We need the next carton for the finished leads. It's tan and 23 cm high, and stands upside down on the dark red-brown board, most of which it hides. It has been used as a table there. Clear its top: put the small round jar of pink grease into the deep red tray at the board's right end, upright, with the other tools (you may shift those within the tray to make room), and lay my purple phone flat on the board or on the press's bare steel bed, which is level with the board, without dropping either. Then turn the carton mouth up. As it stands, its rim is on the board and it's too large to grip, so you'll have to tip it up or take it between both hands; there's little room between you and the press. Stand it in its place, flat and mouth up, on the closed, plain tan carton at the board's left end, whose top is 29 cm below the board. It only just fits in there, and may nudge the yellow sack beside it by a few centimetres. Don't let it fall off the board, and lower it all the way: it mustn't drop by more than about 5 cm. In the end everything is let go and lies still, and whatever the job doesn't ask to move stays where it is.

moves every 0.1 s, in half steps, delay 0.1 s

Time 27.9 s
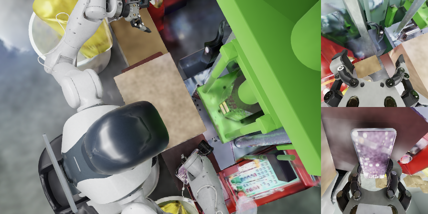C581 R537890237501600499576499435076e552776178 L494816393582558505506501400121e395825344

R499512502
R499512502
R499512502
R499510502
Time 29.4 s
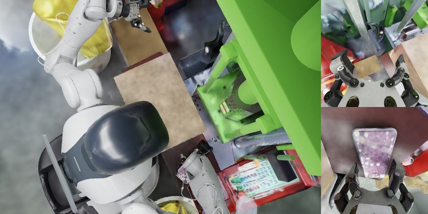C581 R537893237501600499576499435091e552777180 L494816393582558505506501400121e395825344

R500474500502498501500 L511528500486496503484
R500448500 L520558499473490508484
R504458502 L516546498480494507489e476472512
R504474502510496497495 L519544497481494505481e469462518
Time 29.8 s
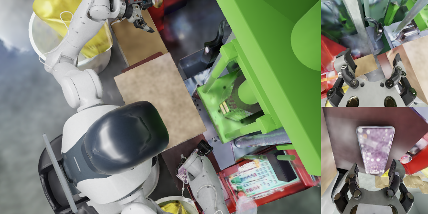C581 R537888237501600500577499436091e552774178 L496822393580560502510490401106e395824345

R501476498515490500495 L518566499472490510483
R502482496511492500500 L512554496479494509489
R505490498512494498493 L515546495477494508482e495474522
R502492501516490498494 L523554496470492509483e500468532
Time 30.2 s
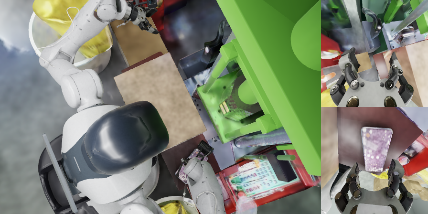C581 R538884238501600509581504442085e549771171 L501833393577563496517473405083e392819349

R501492498516488498491 L516568493468492519476
R501492498517488500494 L515558491469494522484
R503494499517488500491 L512538487473496524480
R505494498518488499493 L505528487474498526488e518446552
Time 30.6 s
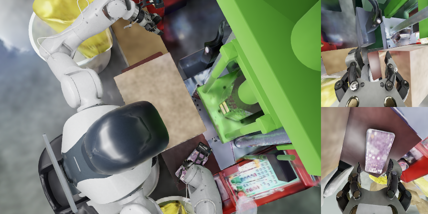C581 R538882238500598522587511451075e545770164 L503845391567572484527456415055e394812357

R503492497518488499491 L500512483477502530486e515428558
R502492496518490499494 L493508484480504533491
R503492499518490499491 L488496482483506532490
R503492499518488499493 L486488481485506533494e529402551
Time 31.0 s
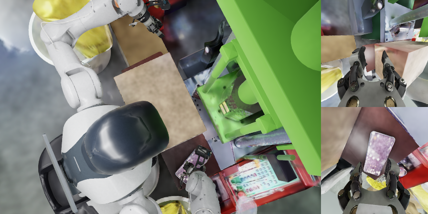C581 R538881238498594534591516462065e541770157 L502847386550581470536449422040e399799367

R504492500518488499490 L486482481486508533492e534382550
R505494498518490499494 L481486484488508536495
R505494498518490499491 L479486483484502534492
R505494498516490498494 L487482479482498529495
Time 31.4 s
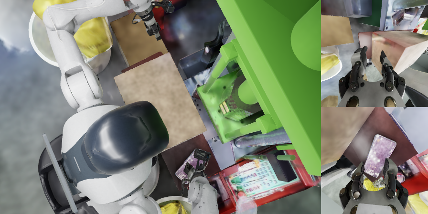C581 R538879238495589546594519474054e536772150 L497845381527587458546451426031e406785374

R507494499516488498491 L493486475479492524492e531470515
R504494500518488499494e470524468 L486490477479486524495
R507494499518490499491e469526470 L482496480478480521494
R504494500518490499493 L482500480478476517500
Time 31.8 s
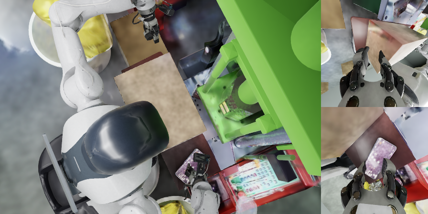C581 R538878239491582556597521486044e531775145 L494844375517583446561448440024e410781376

R504494500518488499490 L483506482479474513495
R503494497518488499494 L483510482481470510500
R505496498518490499491 L480514479481468510495
R503494499518490499494 L478514480482468512500
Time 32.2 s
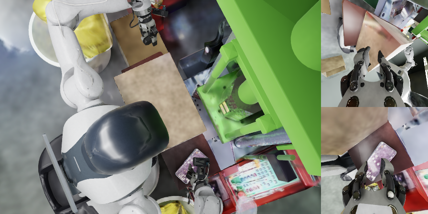C581 R539876239486574565598521498034e528777142 L492844371524575438575445463018e407777375

R500494500516488498491 L480516481482470512500
R497492503516488498494 L480516481481470510500
R493490506516488498491 L478516480481468510495
R491488507516486498494 L478516480483468510495
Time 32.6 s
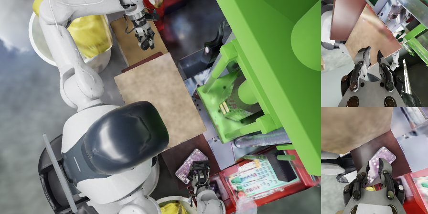C581 R538874240481567572598519508025e527778142 L490846368533569435583446485016e403771374

R487484512516486498492 L479516478483470510495
R485480516515486495494 L479514478481470510500
R476476521515486495492 L480514481481470510500
R472472525517486496495 L480516481480468511500
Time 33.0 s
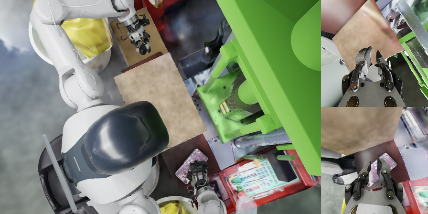C581 R535869243475558578597514521015e528779142 L487849363546561436586452515010e399764371

R466466530517486496495 L480514479480468511500
R463464532516486493500e495510496 L479514478481470510500
R465464533516486493500e497510497 L480514479484472508500
R472470527514490497500 L483512482485476509500
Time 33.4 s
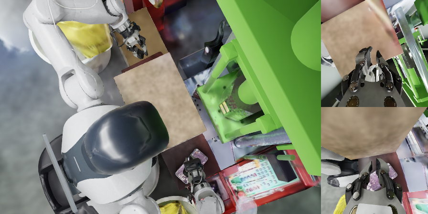C581 R529862250469550581594507532010e528779142 L484851360557556439582460540010e397759369

R476476521510492497500 L486510486489482506500
R484488513505496498500 L490506492494490504500
R487488510505496498491 L492506493494492504491
R487488510505494498491 L494504493494490504491
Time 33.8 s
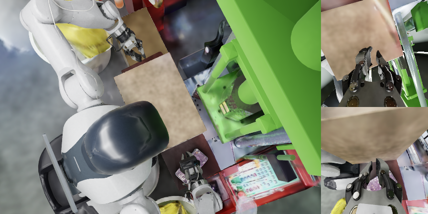C581 R526859253467546583593503536003e529779143 L482852358561554442579466550003e397756368

R487488512505494498500 L492506493494490504500
R487492510503496497500 L493504495495492502500
R489494506503496499500 L495504496497492501500
R491494505503496499500 L495504496497494503500
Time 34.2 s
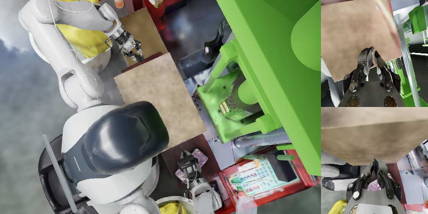C581 R524857255465544583592501539000e529779143 L482853357564553444576468557000e397755368

R491494505503498499500 L493504495497494503500
R491494507503498499500 L495502496497494503500
R491494505503498499500 L495502496497496503500
R497496503 L496502498
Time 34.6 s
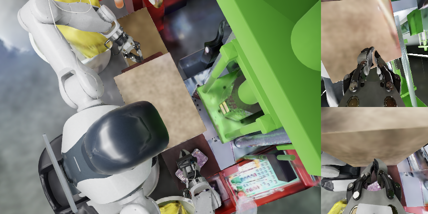C581 R523855256464543583592500540000e530779144 L481853356565552445575471560000e396755367

L496502498
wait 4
R491500516 L506502485
R483500530 L514502471
R481502527 L513498469
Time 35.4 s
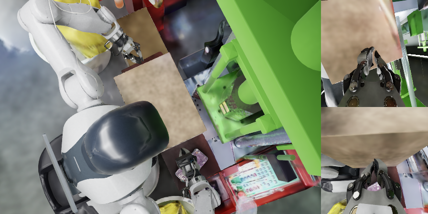C581 R522855259465542584592499539000e532779145 L482854353565553445575472560000e396754367

R485502520 L512496477
R490502513 L509498484
R491500511 L508498490
R494496504 L509484484
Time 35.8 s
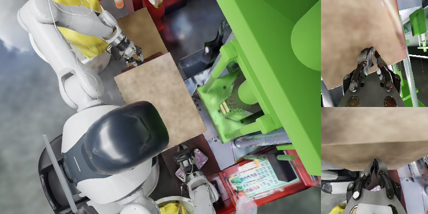C581 R521855262465543583592499539000e535778148 L483854351565554446574471561000e396754367

R494490500 L510470476
R496484500 L512462477
R494482504506498502500 L511464479495502496500
R493482506506498502500 L509468482
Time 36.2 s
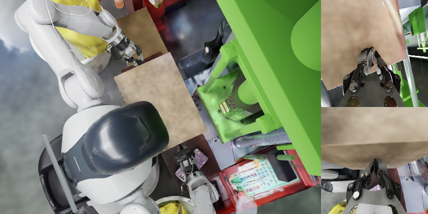C581 R521855261464543583592499540000e534778148 L483850351565555447574471561000e395751365

R493484506 L508472480
R493484506 L508474480497502497500
R493482506 L508478481497502497500
R493482506 L508480481495504496500
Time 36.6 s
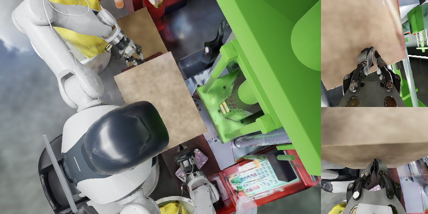C581 R521854261464543583592499540000e534778148 L483847350565555448573471562000e395748364

R493484508 L508478480495504496500
R493484508 L508478480495504496500
R493484506e494506493 L508482481495504496500
R493486506e494506493 L508486481495504496500
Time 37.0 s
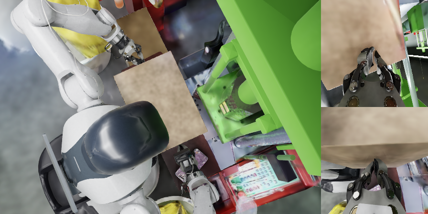C581 R521853261464543583592499540000e534778147 L483845350565555448573471562000e394747363

R493488506 L508488481495502496500
R491488505 L508488481495502496500
R491488505 L508490480495504496500
R491488505 L508490481497504497500
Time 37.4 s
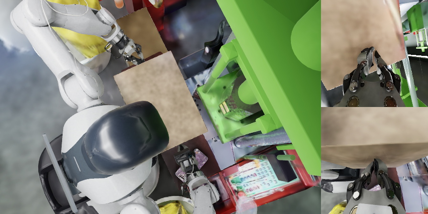C581 R521853261464543583592499540000e533778147 L483844350566555448573471562000e394747363

R493488506 L508490481497504497500
R493488506 L508490481495504496500
R491488507 L506492481495504496500
R491488505 L506492481495504496500
R491488505 L508492481494504498500
R491488505 L508490481494504498500
R493488508 L508490481495504496500
R493488508 L508492481497502497500
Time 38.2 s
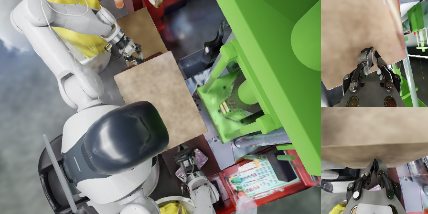C581 R521853261464543583592499540000e533778147 L483844350565555448573471562000e394747363

R491488505 L508492481
R491490505 L506492481494504498500
R491490505 L506490479495504496500
R491488505 L508490480495504496500
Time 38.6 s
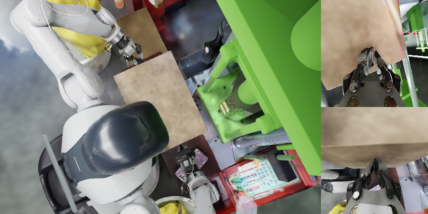C581 R521853261464543583592499540000e533778147 L483844351566555448573471562000e394747363

R493488506 L506492481495504496500
R493488506 L506492481494504498500
R491488505 L508490481494504498500
R493488506 L508490481495504496500
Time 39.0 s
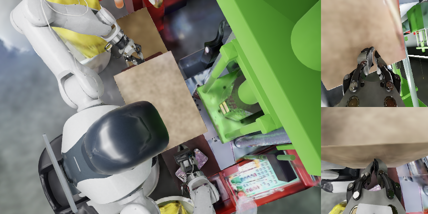C581 R521853261464543583592499540000e533778147 L483844350565555448573471562000e394747363

R493488506 L508492481495504496500
R493488508 L508492481495504496500
R493488508 L508492481495504496500
R484488524506498502500 L497466492495502496500
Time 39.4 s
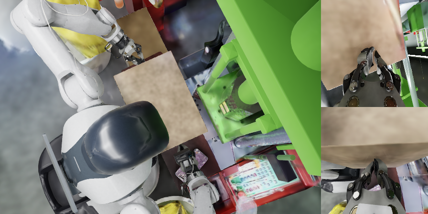C581 R521853261464543583592499540000e534778148 L483844351565555448573471561000e394745362

R476486542506496502500 L487440505
R475486535505494504500 L493452501
R472488536505494504500 L494452504497502497500
R472488547506496502500 L489438506
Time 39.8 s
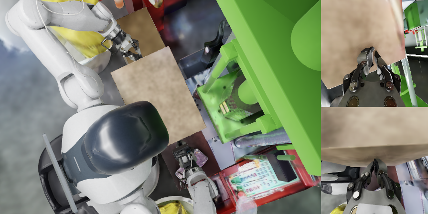C581 R519854267464542583592499540000e539778153 L480836354566555448573472562000e392740357

R469484544506494502500 L492442510497500497500
R466488547507492505500e529514540 L490444509
R467492556507494505500e532520550 L485438511
R472492547507494503500 L491450507499502497500
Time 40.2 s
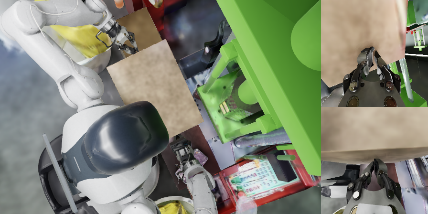C581 R515854276462540583591499542000e544779161 L476825359567554449572472563000e391734352

R467494549506492502500 L490450509e502472475
R467496560507494503500 L485440511496500498500
R469492545507494503500 L491460507
R470494542507494503500 L493462501
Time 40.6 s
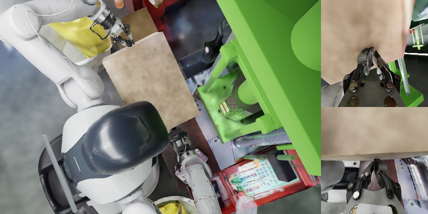C581 R511856284459539583590499544000e549783171 L473816363567555450571471564000e391729346

R472498553507496503500 L489448500496500498500
R466498562507494505500 L490440504
R464502563507492505500e512540557 L490444503501500498500
R465504564509492504500e508546555 L493450501504500502500
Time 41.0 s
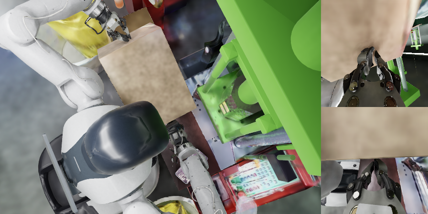C581 R508859292458538582589500546000e552786180 L471807365568554451570472566000e391726341

R465504566509494504500 L496452500504498506500
R465506564509494504500 L499456497503498508500
R468506563509494504500 L500460494503500508500
R474510554509494504500 L507466483505500509500e528464462
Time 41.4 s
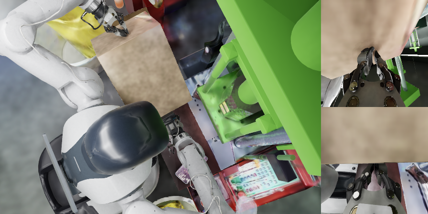C581 R503864304455535582587499549000e552795191 L469797366566560455570473566000e392720333

R479510547509494506500 L513468473505500509500e536458454
R480514544507494505500 L516476466504502510500
R480516544507494503500e487540538 L518480466504502510500
R484518534507494503500e484542528 L524488458505504509500
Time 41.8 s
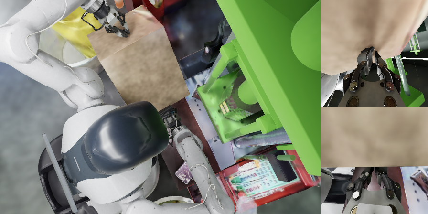C581 R500870311451533581586499552000e551801200 L472790362563566459571474566000e398713324

R491522527507496505500 L531494446505504509500e549464449
R496524520509496506500 L534502438504504510500e564462444
R496520516507496503500 L530508443504502512500
R493512512506498502500 L522510457503502510500
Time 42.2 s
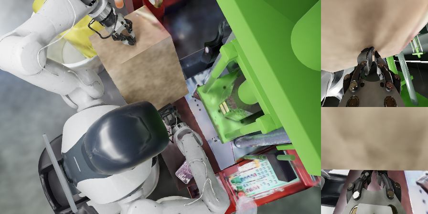C581 R500878313449531580584499554000e549808204 L479789353559571461572475564000e406708315

R493508512507500505500 L519512464501504507500
R491508511507500505500 L515514469502504505500e545486473
R491508511505498504500 L512514470e548486472
R491504511506498502500 L510512476500500506500
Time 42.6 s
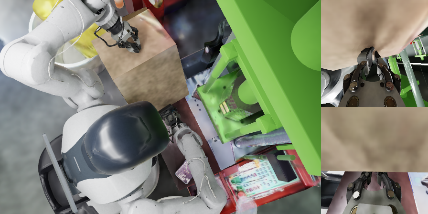C581 R500883314449529581584500554000e547811206 L482791348557573462574476563000e412705309

R493496512506498502500 L507508483
R492494510 L504508484
R493492508e494512498 L504506484
R493494506e493512495 L506506485499502502500e522496488
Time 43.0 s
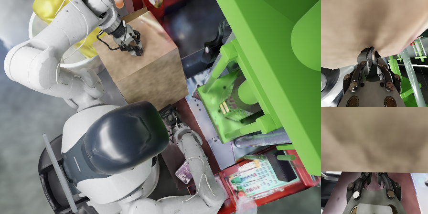C581 R500886314448529580584499555000e546813207 L484791345556574462574477563000e416704306

R499492508505502504500 L506506485e525496486
R501494507 L504506484500502504500
R500494506 L504506484
R500490506 L505504489
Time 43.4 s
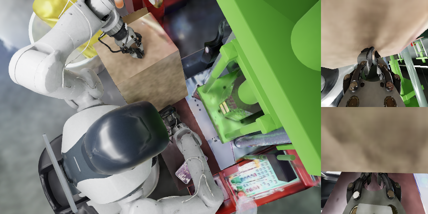C581 R500887314448528581584500554000e545815206 L485792343555575463575477563000e419704304

R497490507 L500504494
R497488507 L500504496
R497488507 L500504496
R497488507 L500504496
R497488507 L500504496
R497488507 L499502497
R497488507 L497502497
R498488506 L497502497
R498490506 L500502496
R498490506 L500504496
R498492506 L498504495
R498492506 L498504495
R498492504 L498504495
R498492504 L498504495
R497492503 L498504495
R497492503 L498504495
R498492504 L498504495
R498492504 L498504495
R497492503 L498504495
R497492503 L473480524499502493514
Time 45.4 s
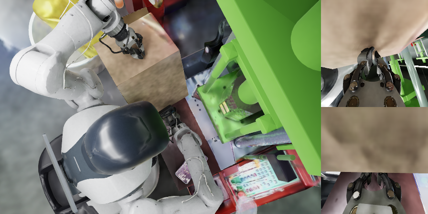C581 R500887314448528581584500554000e545815206 L485792343555575463574477563000e417704305

R498492504 L447458550500502485505
L445472560502498486506
R506520490494500498500 L451498558504498495500
R506520490 L451512551504500500500
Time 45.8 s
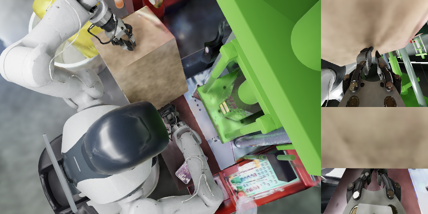C581 R499884316447525581584499554000e545815207 L474789353557573463574473561005e409706310

R505512493 L451516551506502500506e456518538
R504506495 L452520549506502502506e454520539
R502504496 L454522550506500500500
L452522549506500502506
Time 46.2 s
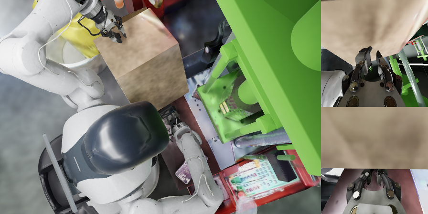C581 R500885315448526581584500554000e545815207 L464794362555576465576472559011e403709317

L450524549506500502506
L450524549506502502500e469522535
L450524549506500502507e467524534
L452522549506500502506
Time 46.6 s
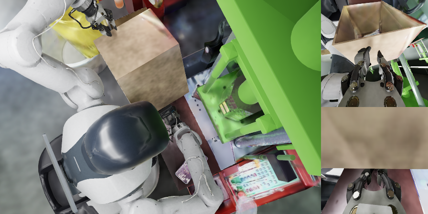C581 R500885315448526581584500554000e545815207 L453799372552579468577472557018e399712324

L451524547506502502500
L456540534499502502512
L460554518492500503512
L464558509490500503508
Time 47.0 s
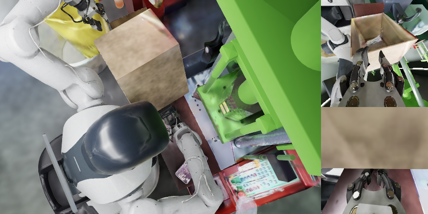C581 R500885315448526581584500554000e545815207 L444807379550580467579474556031e396716331

L474560496488500502515e480530537
L483564482484498502514e480532537
L489566474483500500509
L489568469481500499515
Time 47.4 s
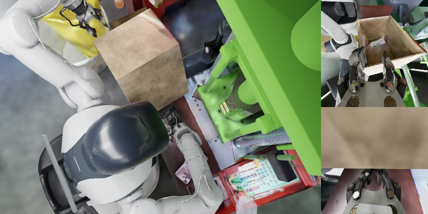C581 R500885315448526581584500554000e545815207 L440820376549577460579480558046e394722339

L491568468481500499514
L491566470480500501509
L492560462475502498508
L494554452472504495507
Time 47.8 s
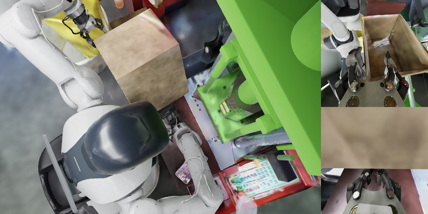C581 R500885315448526581584500554000e545815207 L438833369549570448579489560061e393729347

L496538462478502495505
L498526462479502494500
L501518461478504491500
L502516462477504493500
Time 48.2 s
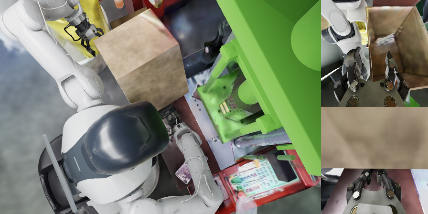C581 R500885315448526581584500554000e545815207 L438838359551558436580494559066e393735354

L501508481487502495500
L500506485491502496500
L499506482489502495500
L501506481489502495500
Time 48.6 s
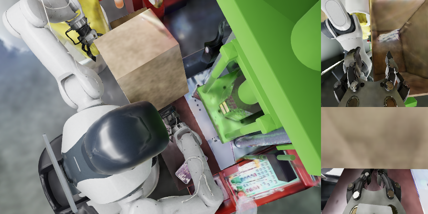C581 R500885315448526581584500554000e545815207 L439840355552550430581497558066e393739358

L500506485491502496500
L500504489493502497500
L499506491494502498500
L499504491494502498500
